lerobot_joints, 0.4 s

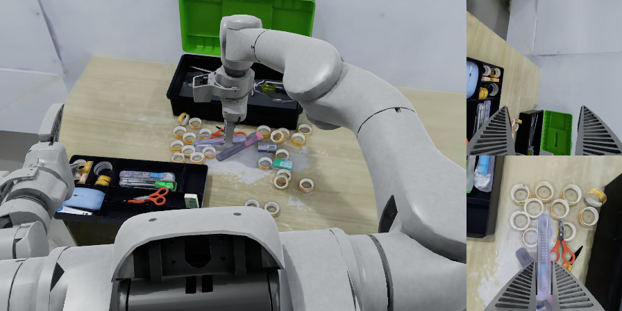R joints 4 0 -125 -33 46 -28 61, 638 -60 39, 5 8 -100, 100 -5 5, 25. L joints 126 -12 -10 -167 -96 12 56, 440 266 277, 93 3 -36, 36 2 93, 119. Camera -169 -13 903, 65 -5 -76, -8 -100 0
{"right_j1.pos": 3.7, "right_j2.pos": 0.0, "right_j3.pos": -124.9, "right_j4.pos": -33.5, "right_j5.pos": 45.9, "right_j6.pos": -27.7, "right_j7.pos": 61.5, "right_grip.pos": 20, "left_j1.pos": 125.9, "left_j2.pos": -11.7, "left_j3.pos": -9.8, "left_j4.pos": -166.7, "left_j5.pos": -95.9, "left_j6.pos": 11.6, "left_j7.pos": 55.6, "left_grip.pos": 99}

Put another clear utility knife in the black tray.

{"right_j1.pos": 6.2, "right_j2.pos": -0.1, "right_j3.pos": -129.0, "right_j4.pos": -35.5, "right_j5.pos": 51.0, "right_j6.pos": -27.6, "right_j7.pos": 60.1, "right_grip.pos": 18, "left_j1.pos": 125.9, "left_j2.pos": -11.7, "left_j3.pos": -9.8, "left_j4.pos": -166.7, "left_j5.pos": -95.9, "left_j6.pos": 11.6, "left_j7.pos": 55.6, "left_grip.pos": 99}
